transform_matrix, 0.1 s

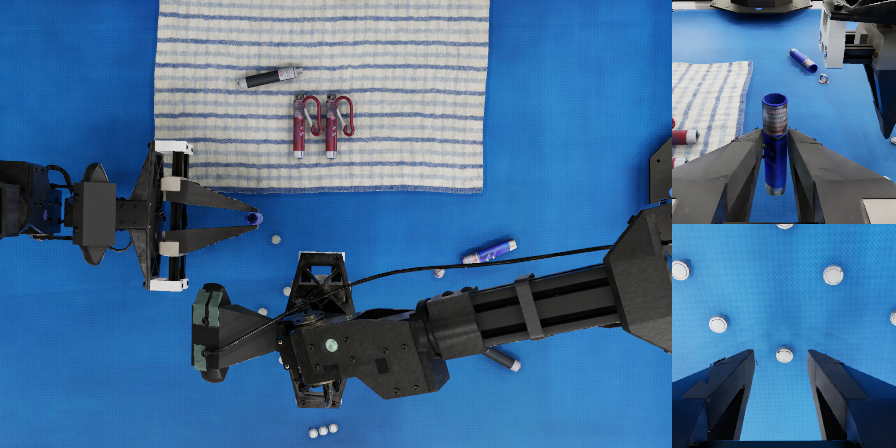R -126 -5 25, 0 0 -100, 100 -4 0, 27. L -16 71 70, -5 -100 -1, -100 5 0, 12. Camera -20 -14 860, 0 -1 -100, -2 -100 1
right matrix: 0.038 0.999 0.005 -0.126 0.999 -0.038 0.004 -0.005 0.004 0.005 -1.000 0.025; gripper: 0.027
left matrix: 0.004 -0.999 -0.050 -0.016 -0.011 0.050 -0.999 0.071 1.000 0.004 -0.011 0.070; gripper: 0.012

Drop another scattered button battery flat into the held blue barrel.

right matrix: 0.040 0.999 0.008 -0.124 0.999 -0.040 -0.027 -0.009 -0.026 0.009 -1.000 0.013; gripper: 0.028
left matrix: 0.003 -0.999 -0.048 -0.016 -0.011 0.048 -0.999 0.071 1.000 0.003 -0.011 0.070; gripper: 0.000
